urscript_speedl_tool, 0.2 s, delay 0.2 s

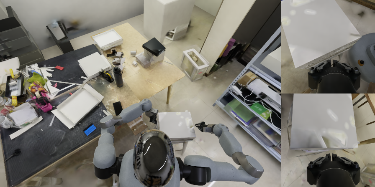R 524 1341 513, -30 82 48, 2 -50 87, 6. L 149 1337 526, 38 91 -19, -42 -1 -91, 7. Camera 1283, 0 84 55, 100 0 0

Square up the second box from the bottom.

speedl(in_tool([0.019, 0.070, -0.145, 0.21, 0.00, 0.08]), a=5) # right
rq_move(55) # right
speedl(in_tool([0.054, 0.001, -0.157, 0.06, 0.20, 0.33]), a=5) # left
rq_move(52) # left
